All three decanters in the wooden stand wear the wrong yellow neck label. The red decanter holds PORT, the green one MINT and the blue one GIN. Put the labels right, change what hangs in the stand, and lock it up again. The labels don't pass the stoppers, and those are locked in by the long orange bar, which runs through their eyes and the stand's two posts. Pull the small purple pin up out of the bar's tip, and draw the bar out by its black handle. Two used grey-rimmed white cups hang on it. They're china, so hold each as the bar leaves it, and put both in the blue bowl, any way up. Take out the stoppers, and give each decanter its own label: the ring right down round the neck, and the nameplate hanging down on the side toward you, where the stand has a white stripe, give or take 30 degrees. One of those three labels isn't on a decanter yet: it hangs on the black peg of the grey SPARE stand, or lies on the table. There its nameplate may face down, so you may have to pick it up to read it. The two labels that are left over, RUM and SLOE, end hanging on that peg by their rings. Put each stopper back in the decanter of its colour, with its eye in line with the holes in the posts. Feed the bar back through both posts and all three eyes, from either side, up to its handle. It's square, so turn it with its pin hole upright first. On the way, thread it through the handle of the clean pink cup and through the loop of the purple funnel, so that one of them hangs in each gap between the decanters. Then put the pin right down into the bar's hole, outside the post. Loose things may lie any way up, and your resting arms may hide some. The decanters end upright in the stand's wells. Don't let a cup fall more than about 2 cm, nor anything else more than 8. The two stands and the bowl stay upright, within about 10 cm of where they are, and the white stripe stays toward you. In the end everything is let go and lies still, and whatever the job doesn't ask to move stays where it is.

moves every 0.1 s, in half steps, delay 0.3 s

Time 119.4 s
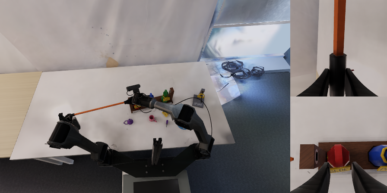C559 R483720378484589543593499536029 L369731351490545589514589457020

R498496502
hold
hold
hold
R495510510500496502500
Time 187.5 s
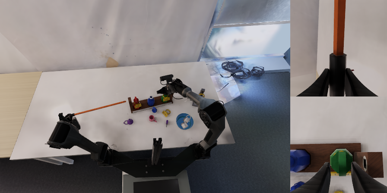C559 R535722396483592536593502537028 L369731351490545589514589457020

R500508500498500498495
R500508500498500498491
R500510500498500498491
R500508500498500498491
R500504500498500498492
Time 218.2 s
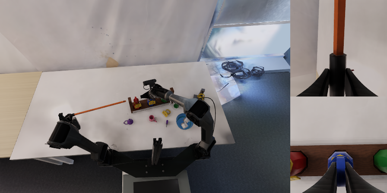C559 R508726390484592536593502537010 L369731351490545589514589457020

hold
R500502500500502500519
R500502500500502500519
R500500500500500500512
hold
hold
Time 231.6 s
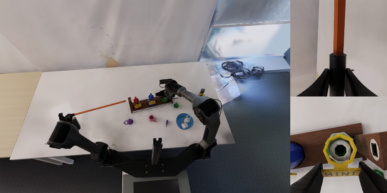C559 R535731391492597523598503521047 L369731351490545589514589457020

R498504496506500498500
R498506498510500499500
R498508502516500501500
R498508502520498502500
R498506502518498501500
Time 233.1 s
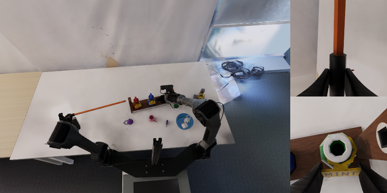C559 R536740390491590543598500520047 L369731351490545589514589457020

R496498500
R496496500
R496496500
R496496500
R496498500
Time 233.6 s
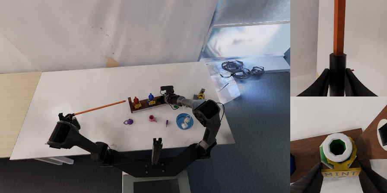C559 R536740391491588546598500520047 L369731351490545589514589457020

hold
hold
hold
hold
R500498500500500500514
R500498500500500500510
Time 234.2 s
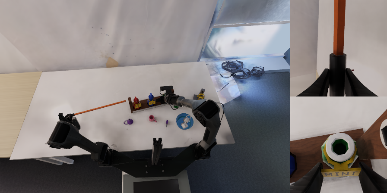C559 R536740390490588547598500521047 L369731351490545589514589457020

R500498500500500500505
hold
hold
hold
R500490494
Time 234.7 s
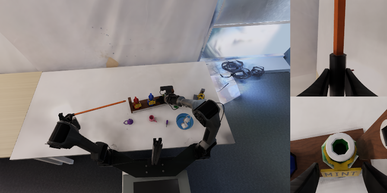C559 R536740390490588547598500521058 L369731351490545589514589457020

R501480488
R503474484
R506474480
R518476475496496498500
R528478470492492497500
R551488464490484497495
R571498463488478495495
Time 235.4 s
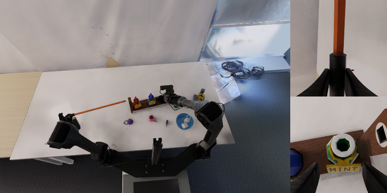C559 R535735389489587548598501521058 L369731351490545589514589457020

R571506467490478495491
R560512475492480497491
R548514480496482500491
R539514485498484500494
R533512488498488500500
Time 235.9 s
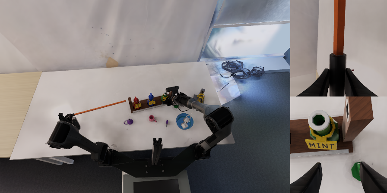C559 R546733382486591540595500532048 L369731351490545589514589457020

R527508492500490500500
R518506495500494500500
R514506495500494500500
R514508497
R514510495500496502500
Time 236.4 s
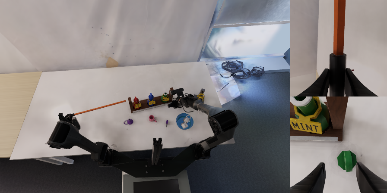C559 R553736379483592535591501541041 L369731351490545589514589457020

R514512495500496502500
R512512497
R508506499
R506502500
R504502502
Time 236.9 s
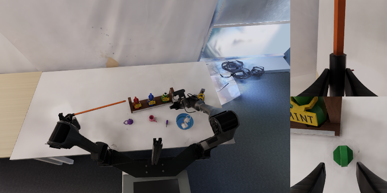C559 R555737377482593533589501545041 L369731351490545589514589457020

R504500504
R504500504
R504500502
hold
hold
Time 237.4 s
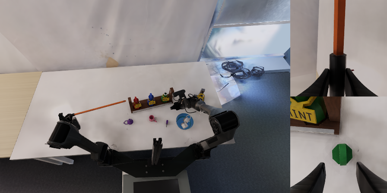C559 R556738377481592533589501546041 L369731351490545589514589457020

hold
hold
R500506506500498500500
R497510510
R497516514
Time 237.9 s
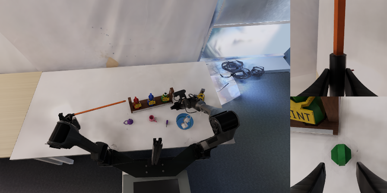C559 R556738377481592534589502545041 L369731351490545589514589457020

R497520516500498500500
R497524518
R494526520
R492530519
R492530519
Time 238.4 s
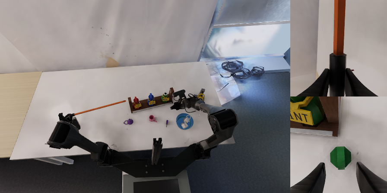C559 R556740379481592534589502546041 L369731351490545589514589457020

R493522515
R495510512
R495502510
R495500508500498500495
R495500508500498500495
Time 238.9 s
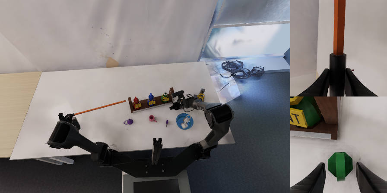C559 R556746381481592534589502546041 L369731351490545589514589457020

R495500508500500500491
R498502506500500500491
R498502502500500500491
R500500500500500500491
R500500500500500500491
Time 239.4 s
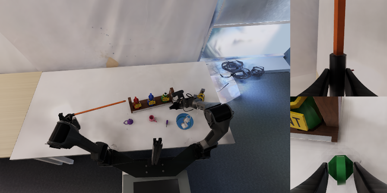C559 R555746382480592534588502547032 L369731351490545589514589457020

R500500500500500500491
R498500500500500500491
R498500500500500500492
R500500500500500500494
R500500500500500500495
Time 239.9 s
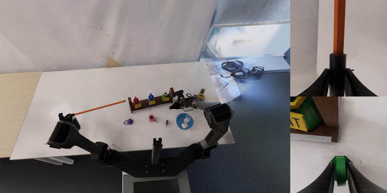C559 R555746382480592534588502547015 L369731351490545589514589457020

R500500500500498500495
R500500500500500500495
R500480500500500500506
R500460500
R500464498
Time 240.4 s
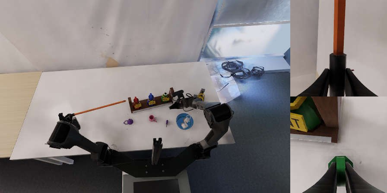C559 R555746382480592534588502547010 L369731351490545589514589457020

R500476498
R502490496
R502494496
R500494498
R500494498
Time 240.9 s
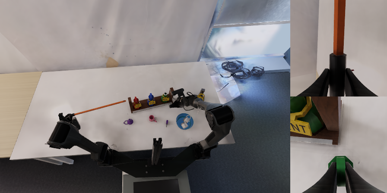C559 R555742382480592534589502546010 L369731351490545589514589457020

R500494498
R500496500
hold
hold
hold
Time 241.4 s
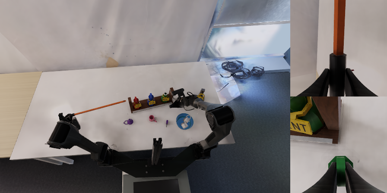C559 R555741382480592534588502547010 L369731351490545589514589457020

R484476505
R465454511498502504500
R442424518498506506500
R430408519498508506500
R430408523498508504500
R436414527498510502500
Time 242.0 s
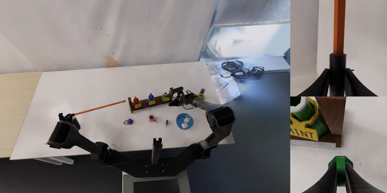C559 R552736384480592534589503546010 L369731351490545589514589457020

R449434538498510500500
R458454549498512496500
R475480544496510494500
R487496533496508494500
R494506524496506496500
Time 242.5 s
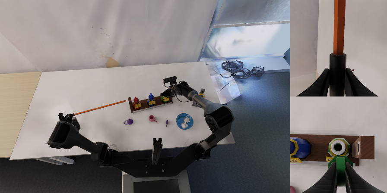C559 R538717391479591536591505541010 L369731351490545589514589457020

R497508516496504496500
R497514510
R500520504
R500524502
R500528502
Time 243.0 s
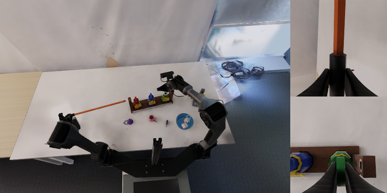C559 R535715397483592536593503537010 L369731351490545589514589457020

R500524500
R500522500
R500516500
R500516500
R500514500
